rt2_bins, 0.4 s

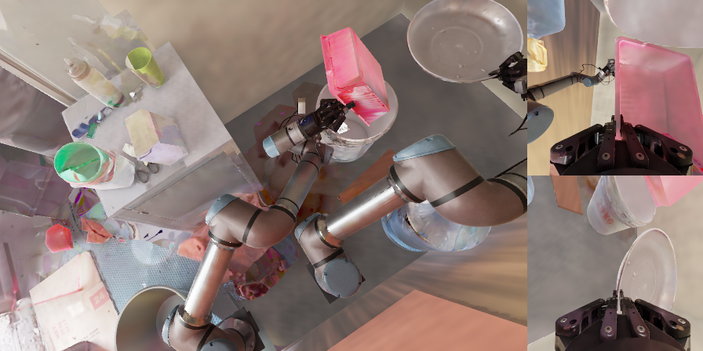R 264 -1047 434, 62 -9 -78, 78 -2 62, 6. L 422 -549 535, -23 -89 40, 93 -31 -17, 9. Camera 125 -167 1299, 31 -3 -95, -52 -84 -14

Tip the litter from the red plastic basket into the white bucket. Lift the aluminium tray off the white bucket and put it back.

0 128 128 128 128 128 128 255 120 128 136 138 126 131 254
